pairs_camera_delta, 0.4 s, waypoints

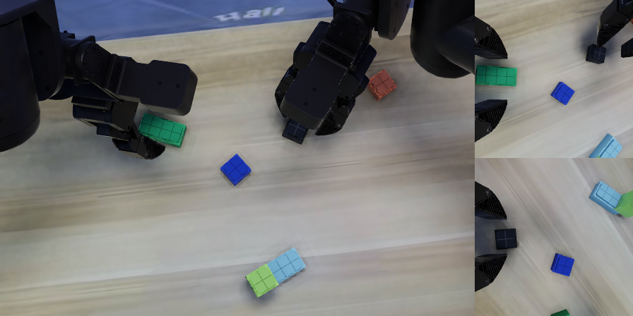R 93 -57 941, -17 45 88, -87 -49 8, 44. L -104 -45 919, 34 24 91, -22 96 -17, 52. Camera 972, 0 -19 -98

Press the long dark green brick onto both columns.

R: position x=-4 y=+2 z=+2 rotation rx=-0.4 ry=-0.2 rz=-3.4 grip=+12 | L: position x=-7 y=-7 z=+13 rotation rx=-0.2 ry=-0.3 rz=+2.9 grip=+1
